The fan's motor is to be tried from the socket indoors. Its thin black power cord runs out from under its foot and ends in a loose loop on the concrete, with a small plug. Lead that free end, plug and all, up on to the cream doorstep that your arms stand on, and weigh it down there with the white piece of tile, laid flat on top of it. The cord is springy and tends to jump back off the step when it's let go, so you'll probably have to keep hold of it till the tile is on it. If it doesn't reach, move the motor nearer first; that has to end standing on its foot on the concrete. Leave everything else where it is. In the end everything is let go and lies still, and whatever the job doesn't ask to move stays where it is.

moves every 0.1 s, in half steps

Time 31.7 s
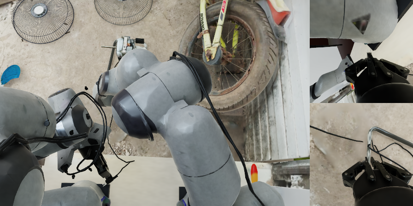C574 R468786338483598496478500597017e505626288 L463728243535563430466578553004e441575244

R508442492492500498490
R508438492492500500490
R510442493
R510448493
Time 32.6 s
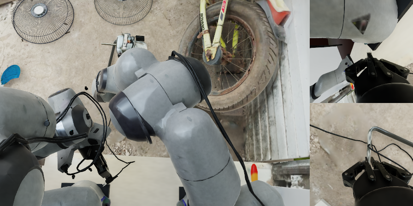C574 R468783338484598492478505597016e505624287 L463728243535563430466578553004e441575244

R510460493
R508466494
R504476494
R502488498
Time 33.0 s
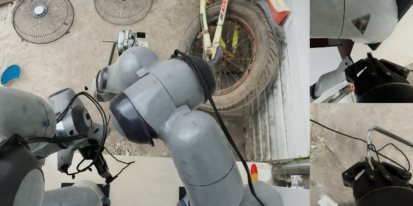C574 R469778336484598491478505597016e506620285 L463728243534563430466578553004e441575244

hold
R498502508
R497506510
R497506510
R500506506 L502500500
R502506504502498500490
R506506498504496500490 L504500496
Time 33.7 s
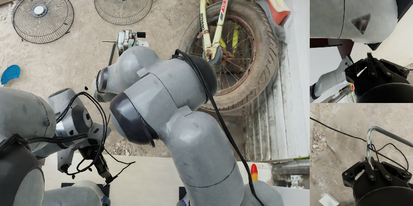C574 R469778335484598491478505597017e506619285 L463728243534563430465578553004e441575244

R510506493504494500490 L506502494498500500496
R515508485504492500490 L509502490496498500496
R519508477502492500490 L511504489494498502496
R520506471502492502490 L515506487492498502496
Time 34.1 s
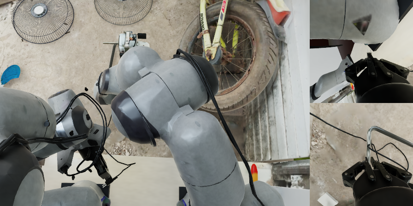C574 R472779334485599493475503597017e507619286 L463728242534562430465578552004e441575244

R522506467500492502490 L519508485490498501496
R522504463500492502490 L525510481488496501496
R522504459500492502490 L529512478486496501496
R523502457500492502490 L531514476484496501496
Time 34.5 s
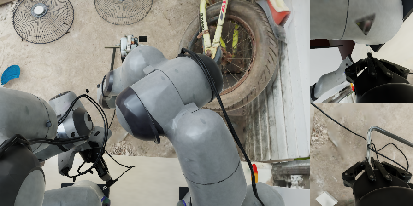C574 R475780332485599493471502596017e509618286 L464728241534561429465579551004e441575244

R523502455500492502490 L533516476484496501496
R523502455498494502490 L533518476482496503496
R525502457498494502490 L533520476482496503496
R525502457498494502490 L533520476482496503496
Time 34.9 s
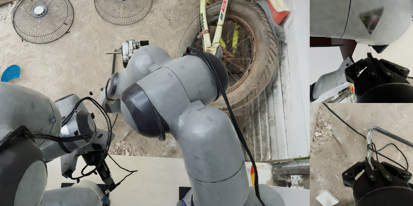C574 R478781328485599494468501595017e511618288 L466729237535558427464580547004e441576248

R525502457498494502490 L535520478482496503496
R522502459498494502490 L535520480482498503496
R520504461500494502490 L535520482482498503496
R516506465 L535520486482498501496
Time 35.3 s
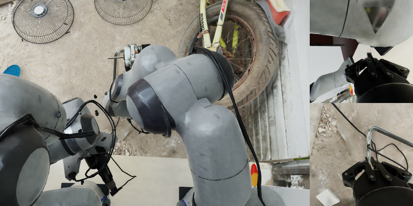C574 R481782324484599494464500593016e514618289 L467730233534555424463582543004e441577253

R512510469 L537520488482498501496
R507514476502498502490 L537520488482498501496
R503520482 L537520488482498503496
R501520486 L535518492484498501496
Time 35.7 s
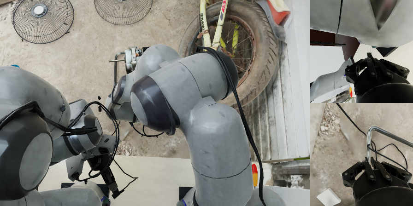C574 R483782321484599495463499593016e516618290 L469731231534552421462584539004e441579258

R501524490504500502490 L534518494486498501496
R498528492 L532518494486498501496
R498530492504500504490 L533518492486498503496
R498530492 L533518492486498503496
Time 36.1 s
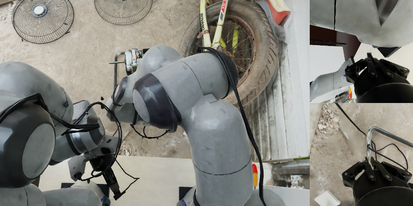C574 R483784321484599497463497593016e517620291 L470732230533550420462585537004e441581261

R498526492 L530518494486498501496
R498524494502502502490 L528516496488498501496
R496520494 L528516498490498501496e509530553
R496520494 L526514500490498501496
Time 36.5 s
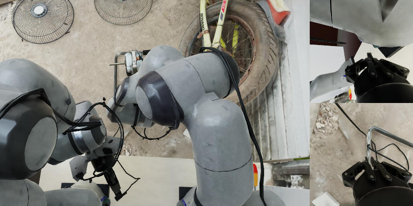C574 R483785321483599498463495593016e518622292 L471732229533548419462585536004e441582264

R496518494 L524514499490498501496
R496516494 L522512499492496502496
R496516494 L518512497492496502496
R496516494 L512510493492498500496
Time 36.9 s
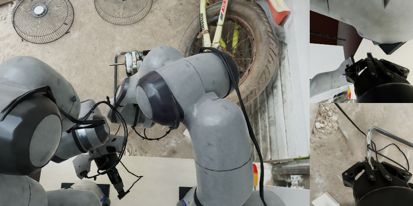C574 R483786321483599499463495593016e519622293 L473733231533548419461585535004e442583266

R496516494 L505506488492498500496
R498514494 L503502490494498500496
R498512496 L500500494
R498512496 L498498496
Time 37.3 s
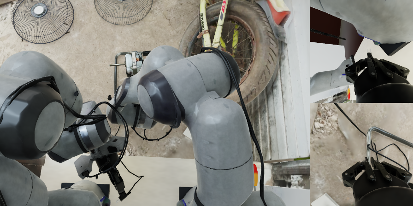C574 R483786321482598499463494593017e519623293 L474734229534545417461587531004e442586270

R498512496 L498496500
R498512496 L498496500
R498512496 L498496500
R498510498498500500523 L498496500
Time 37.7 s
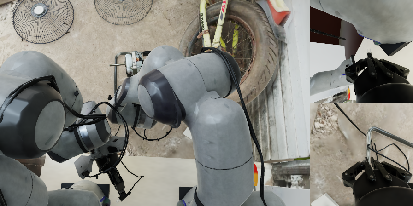C574 R483786321482598499463494593017e519623293 L474734229534545417461587531003e442586270

R498508502498500500523 L498496500
R498506502498500500523 L498496500
R502502502498500500514 L498496500
R514482501498500500522 L498496500
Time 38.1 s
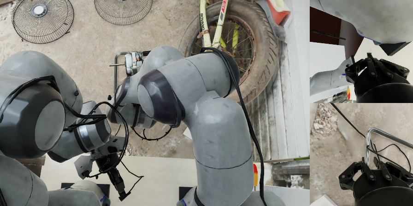C574 R482786321482598499463494593040e520623293 L474734229534545417461587531003e442586270

R522464501498500500520 L498496500
R538442498498500500540 L498496500
R552418493498498498537 L498496500
R590416469498484498527 L498496498
